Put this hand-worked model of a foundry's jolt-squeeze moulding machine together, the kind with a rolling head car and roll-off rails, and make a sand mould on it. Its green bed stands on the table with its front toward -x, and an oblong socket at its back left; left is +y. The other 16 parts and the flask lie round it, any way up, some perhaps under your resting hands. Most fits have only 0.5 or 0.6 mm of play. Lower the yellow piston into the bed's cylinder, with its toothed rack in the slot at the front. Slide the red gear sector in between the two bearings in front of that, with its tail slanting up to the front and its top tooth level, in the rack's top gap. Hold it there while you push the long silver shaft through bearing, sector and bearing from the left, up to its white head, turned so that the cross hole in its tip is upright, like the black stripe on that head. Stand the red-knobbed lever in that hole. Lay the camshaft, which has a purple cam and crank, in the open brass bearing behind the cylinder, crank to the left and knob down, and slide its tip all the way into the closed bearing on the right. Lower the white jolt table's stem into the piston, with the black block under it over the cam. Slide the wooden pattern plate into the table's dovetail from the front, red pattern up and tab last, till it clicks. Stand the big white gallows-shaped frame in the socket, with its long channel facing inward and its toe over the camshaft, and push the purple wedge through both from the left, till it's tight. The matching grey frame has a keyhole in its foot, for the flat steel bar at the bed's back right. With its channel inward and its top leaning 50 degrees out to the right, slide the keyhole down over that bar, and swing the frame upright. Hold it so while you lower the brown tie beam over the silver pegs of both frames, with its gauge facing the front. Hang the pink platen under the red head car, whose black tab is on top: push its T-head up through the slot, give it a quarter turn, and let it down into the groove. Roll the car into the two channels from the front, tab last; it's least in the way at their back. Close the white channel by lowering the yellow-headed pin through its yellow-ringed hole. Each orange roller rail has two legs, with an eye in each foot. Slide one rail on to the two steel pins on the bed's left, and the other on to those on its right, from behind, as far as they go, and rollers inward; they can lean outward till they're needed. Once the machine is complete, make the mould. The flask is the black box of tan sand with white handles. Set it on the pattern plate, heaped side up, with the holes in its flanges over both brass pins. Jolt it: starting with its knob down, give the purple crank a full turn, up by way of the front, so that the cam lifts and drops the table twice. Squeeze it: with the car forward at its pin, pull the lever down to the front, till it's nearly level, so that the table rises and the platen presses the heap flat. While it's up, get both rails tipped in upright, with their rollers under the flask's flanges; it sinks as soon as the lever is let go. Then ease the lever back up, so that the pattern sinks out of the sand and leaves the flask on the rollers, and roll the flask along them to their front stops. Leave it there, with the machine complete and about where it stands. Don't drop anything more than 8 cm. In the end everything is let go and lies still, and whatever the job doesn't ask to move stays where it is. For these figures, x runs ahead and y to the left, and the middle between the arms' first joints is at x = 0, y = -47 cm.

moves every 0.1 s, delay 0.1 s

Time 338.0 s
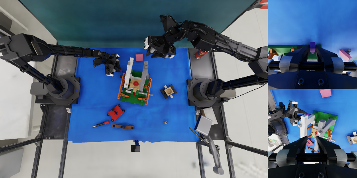C578 R522632320456590501590544494025 L479693324549586488524500597013

L497498497500495500490
L497498497500495500490
L498498498501496500490
L499498498
L498499498
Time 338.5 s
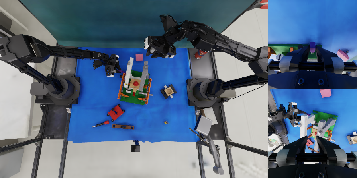C578 R522632320456590501590544494025 L479693323549586490519501598013

L498499499
L500499500
L500499500
L502499499
hold
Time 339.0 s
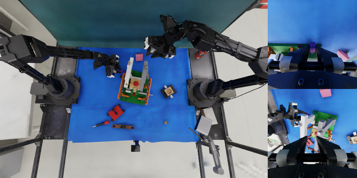C578 R522632320456590501590544494025 L480693323549586491517501598013

hold
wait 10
L500499501
L501499500500501500490
L503499500
L504500499
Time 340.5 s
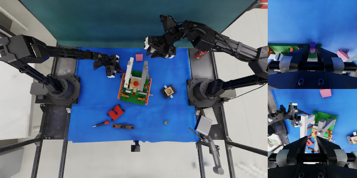C578 R522632320456590501590544494025 L480693323549587491518500598013

L505500499
L505500499
L505501499
L507501499
L507501499
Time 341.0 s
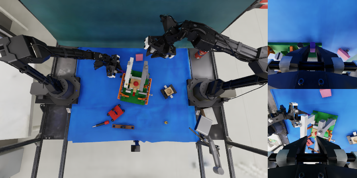C578 R522632320456590501590544494025 L482693323549587491518500598013

L506501499
L506501499
L506501499
L507501499
L508500499
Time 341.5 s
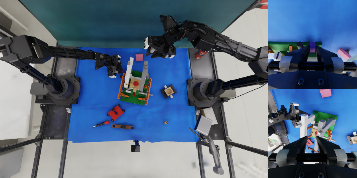C578 R522632320456590501590544494025 L483693322549587491518500598013

L506501499
L504500500
L503501499
L503501500
L503501500
L503501499
L501500500
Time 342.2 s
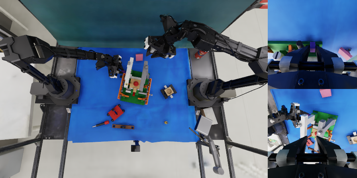C578 R522632320456590501590544494025 L484693322549587491518500598013

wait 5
L502500500
L503500499
L505500499
L506499498
L506500499
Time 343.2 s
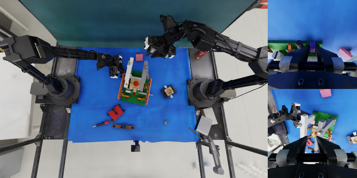C578 R522632320456590501590544494025 L485693322549587491518500598013

L506500499
L506500499
L506499499
L506499499
L508499498
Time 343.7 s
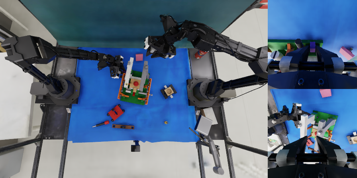C578 R522632320456590501590544494025 L487693322549587491518500598013

L507499499
L507499499
L506499498
L507499499
L506500499
L506499499
L506499499
L506499499
L506499499
L506499499
L506499499
L506499499
L506499498
L503500499500500499514
L500500500500500500512
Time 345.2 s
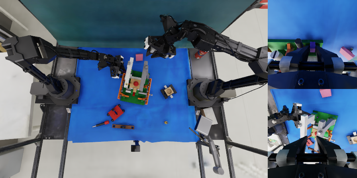C578 R522632320456590501590544494025 L487693322549587490518501598015

L499500500500500500509
L496503499
L496503499
L497502499
L496502499
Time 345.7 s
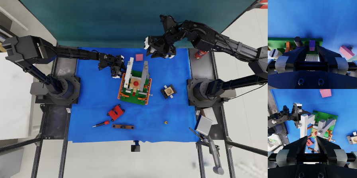C578 R522632320456590501590544494025 L488693322550586491518500598024

L496502499
L496502499
L498502500
L498502499
L498502498
L498502499
L498502500
L498502499
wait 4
L494491501
L490482502
L485467497502503498500
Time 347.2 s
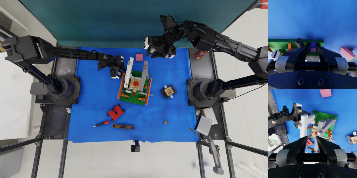C578 R522632320456590501590544494025 L487692321548587490519501598024

L481458493505506496500
L479456473510515491500
L479458457514523488500
L479464444518530485500
L479469438521533483500
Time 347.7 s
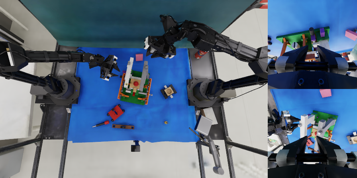C578 R522632320456590501590544494025 L477675311555583490539485591024

L484477440525536481500
L490483442529539481500
L496490448532539482500
L500493452534539483500
L502497456536537485500
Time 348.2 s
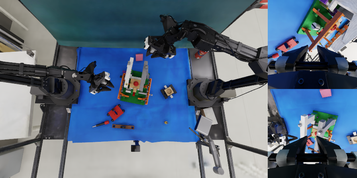C578 R522632320456590501590544494025 L472666284570569485569438536024

L503500458538535486500
L502504459540535488500
L502507460542535490500
L503508463541532491500
L502509474529521496500
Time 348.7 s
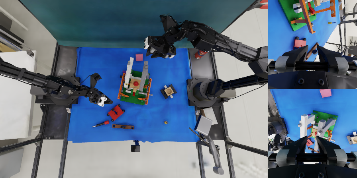C578 R522632320456590501590544494025 L472667265575563483551427454024

L505508472529521497500
L513511462534524497500
L518516448539529497500
L523521443535526498500
L525526445530521500500
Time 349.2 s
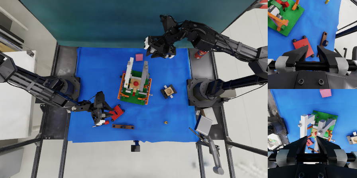C578 R522632320456590501590544494025 L474674248573568488517465408024

L522526452523516500500
L518524459519513500500
L512518469513509500500
L509511477509506499500
L507504487504503499500
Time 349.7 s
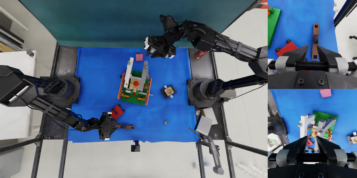C578 R522632320456590501590544494025 L480686229569572494494497400024

L506498492
L506496495
L505495497
L505495497
L505496497
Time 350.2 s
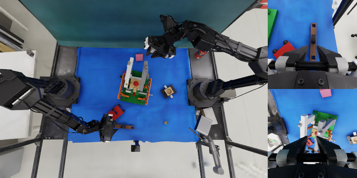C578 R522632320456590501590544494025 L480687228569572495494499400024

L504497497
L502498498
hold
hold
hold
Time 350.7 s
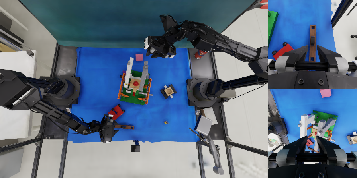C578 R522632320456590501590544494025 L481686227570571494494499400024

hold
L506506500500500500507
L511511500500500500507
L511511501
L511509502
L510508502
L509507501
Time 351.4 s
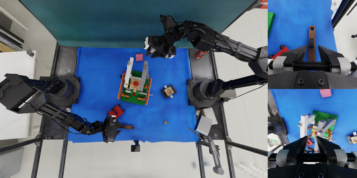C578 R522632320456590501590544494025 L485690226570571494492500400031

L507506502
L507505502
L508505502
L506503502
L505501502
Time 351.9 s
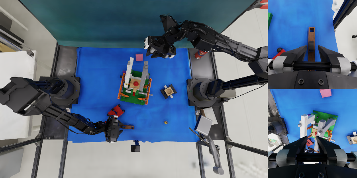C578 R522632320456590501590544494025 L487693226570571494492500400031

L504502502
L503502503
L502500503
L502499502
L502500503
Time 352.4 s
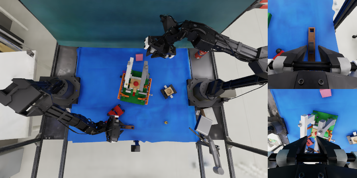C578 R522632320456590501590544494025 L488693226570571494492500400031

L502499503
L502499502
hold
hold
L500499500500500499469
L500499500500500499469
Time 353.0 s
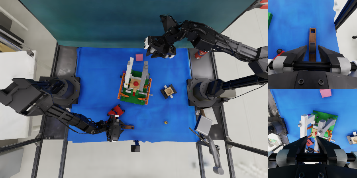C578 R522632320456590501590544494025 L489693227570571494493499400017

L499499500501501499483
L499500500501501500489
L499501500501500500489
L499500500500500500489
hold
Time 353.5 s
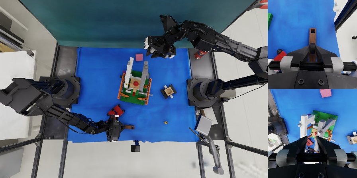C578 R522632320456590501590544494025 L489693227570571495493499400011

hold
hold
hold
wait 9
R499504513508496501524 L500491500
R497507527516493503524 L501482501
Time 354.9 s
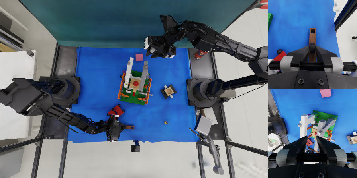C578 R522632321456590503589545496035 L489693227570571495493500400011

R497513544528487504514 L507467504498499499490
R498516556536483504500 L513458507495497498490
R499515559542479501500 L528453519490493495490
R501512558544477499500 L538453530487491493490
R502509550545474496500 L542454538487491491490
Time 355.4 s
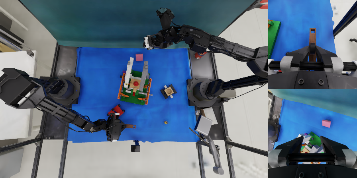C578 R521638341448579531583539539048 L492681231571570493496495400011

R503508544545474494500 L541454542487491490490
R502506534545473493500 L538453545488492490490
R502505527545472492500 L537451547489493489490
R501505517544471490500 L535450547490495489490
R501505510543471490500 L533449545492498489490
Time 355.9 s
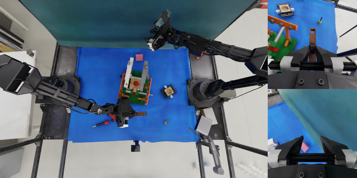C578 R521640358435554553555485582048 L508664251580560491507477403011

R500508499542471490500 L530451542494501490490
R501510491541470490500 L529449541496503490490
R501512480540469492500 L527447544499507490490
R502514474540468493500 L525448547502510492490
R505517463538467495500 L518452555508513496490
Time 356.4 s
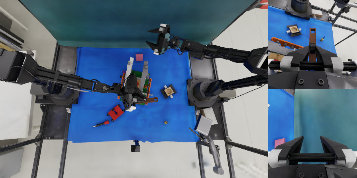C578 R521643353415529544504420560048 L520644272586548482498468405011

R508519455537466497500 L512456561514516499490
R513525445532466500500 L501468567517514505490
R518529439528466502500 L492477570517511509490
R518526447518473503500 L484488571517507513490
R517523457510480504500 L480496570515503515490
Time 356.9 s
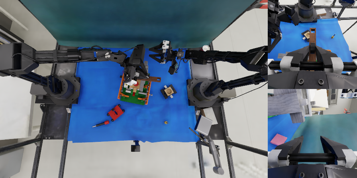C578 R526651331401516506485401507048 L518634300576561479481491402011

R514518469504487503500 L484506554511501511490
R512513477501491502500 L489514537507500507490
R507509487499495501500 L497515518503500503490
R504507495497498500500 L501513506
R503505499497500499500 L503509502
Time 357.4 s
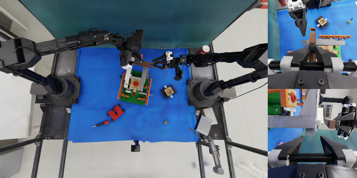C578 R530655321401512492488401498048 L512638315568572487481500402011

R503505499497501499500 L503505501
R502504500497501499500 L503502501
R502504500497502499500 L503501501
R502503501497501500500 L503501501
R501503500 L503501501
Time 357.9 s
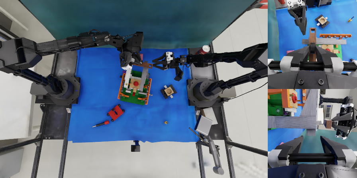C578 R530656321401512493488401498048 L512639315568572486481499402011

L503500502
L502499502
L502499501
L501498502
L501498501
L501497502
L501498500
L501498500
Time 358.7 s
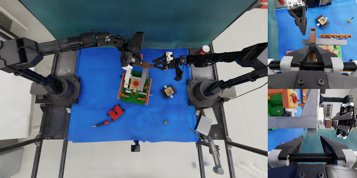C578 R530656321401512493488401500048 L513640316568572486481498402011

L501497501
hold
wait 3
R492500500
R485501499
R483501497
